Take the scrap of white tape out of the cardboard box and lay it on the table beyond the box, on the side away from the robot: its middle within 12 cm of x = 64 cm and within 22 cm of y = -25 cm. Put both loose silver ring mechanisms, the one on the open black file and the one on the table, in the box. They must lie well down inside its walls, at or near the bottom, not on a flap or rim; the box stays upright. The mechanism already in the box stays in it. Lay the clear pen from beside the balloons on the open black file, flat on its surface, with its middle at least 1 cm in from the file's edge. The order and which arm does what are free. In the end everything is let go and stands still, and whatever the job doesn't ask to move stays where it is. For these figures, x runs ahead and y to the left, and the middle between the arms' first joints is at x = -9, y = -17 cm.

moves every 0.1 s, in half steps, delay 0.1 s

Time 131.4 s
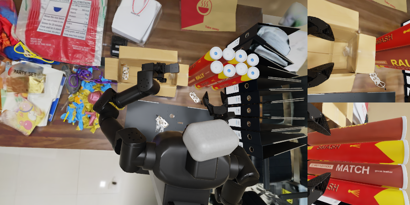C582 R623741292500528596600500500093e619711143 L550752317548587512504512401058e466716257

L503516503
L505528509
L515556516500502500500
L523576522
L534592515
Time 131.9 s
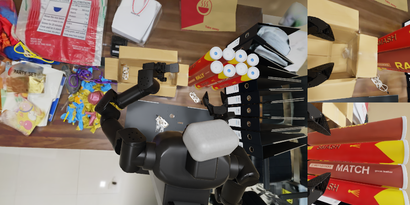C582 R623741292500528596600500500093e619711143 L553759320548587513503513401058e469718255

L543594510
L547588502
L544582499
L535566500
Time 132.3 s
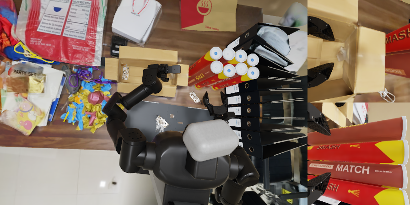C582 R623741292500528596600500500093e619711143 L561777323548587513503513401058e476723253

L529554498
L523538499
L518530497
L511520496
